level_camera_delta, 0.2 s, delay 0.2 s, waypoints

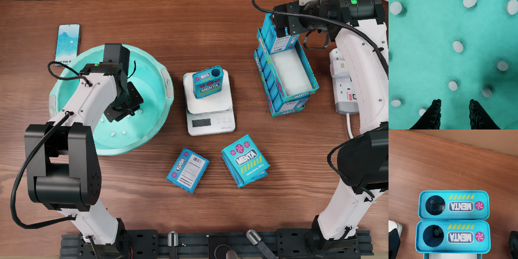R 222 663 491, -17 80 57, 96 1 28, 88. L -204 852 326, -6 99 8, 83 0 56, 22. Camera 903, -2 95 30, 100 2 0

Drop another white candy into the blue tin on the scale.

R500500500501500499501 L498515500500500500499
